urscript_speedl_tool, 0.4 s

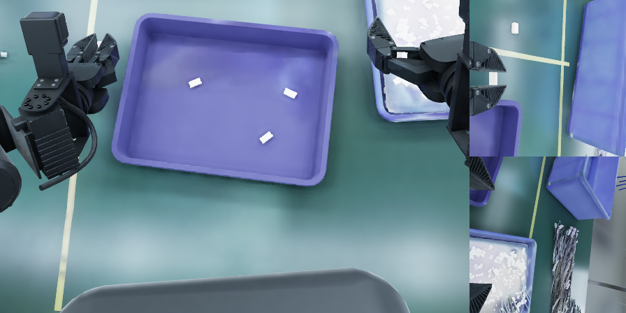R 203 638 338, -12 58 81, 99 -1 16, 108. L -250 763 363, 3 62 78, 100 -3 -2, 19. Camera 853, -5 97 23, 100 5 0

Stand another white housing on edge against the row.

speedl(in_tool([0.000, 0.000, 0.000, 0.00, 0.00, 0.00]), a=5) # right
rq_move(0) # right
speedl(in_tool([-0.037, -0.198, 0.105, 0.02, 0.85, 0.05]), a=5) # left
rq_move(255) # left
